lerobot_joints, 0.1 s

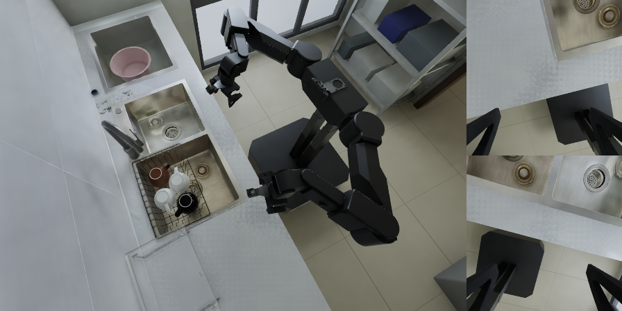R joints -103 55 86 -124 -93 -56 89, 498 -227 369, 26 6 -96, 25 -97 0, 99. L joints 101 -54 -85 113 92 44 -88, 547 245 366, 25 -7 -97, -26 -97 0, 99. Torso joints 120. Base. Camera 741 362 1221, -17 -35 -92, -90 44 0
{"right_j1.pos": -103.2, "right_j2.pos": 54.5, "right_j3.pos": 85.6, "right_j4.pos": -124.2, "right_j5.pos": -92.6, "right_j6.pos": -55.7, "right_j7.pos": 89.3, "right_grip.pos": 99, "left_j1.pos": 100.8, "left_j2.pos": -53.9, "left_j3.pos": -85.5, "left_j4.pos": 112.5, "left_j5.pos": 91.8, "left_j6.pos": 44.2, "left_j7.pos": -88.3, "left_grip.pos": 99, "t1.pos": 120.0, "forward.pos": 0.0, "left.pos": 0.0, "turn_left.pos": 0.0}

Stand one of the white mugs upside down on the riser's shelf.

{"right_j1.pos": -103.1, "right_j2.pos": 54.5, "right_j3.pos": 85.6, "right_j4.pos": -124.2, "right_j5.pos": -92.6, "right_j6.pos": -55.7, "right_j7.pos": 89.3, "right_grip.pos": 99, "left_j1.pos": 100.8, "left_j2.pos": -53.9, "left_j3.pos": -85.5, "left_j4.pos": 112.6, "left_j5.pos": 91.8, "left_j6.pos": 44.2, "left_j7.pos": -88.3, "left_grip.pos": 99, "t1.pos": 120.0, "forward.pos": 9.7, "left.pos": 0.2, "turn_left.pos": 0.0}
